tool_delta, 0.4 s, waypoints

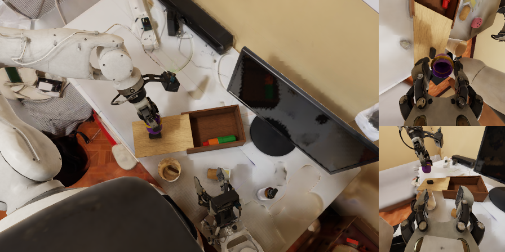R 52 866 100, -38 3 93, 91 17 37, 70. L -109 867 259, 32 86 -40, 37 -50 -78, 55. Camera 1041, 0 96 27, 100 0 0

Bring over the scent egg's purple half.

R531495543503527505501 L555573508482497488459
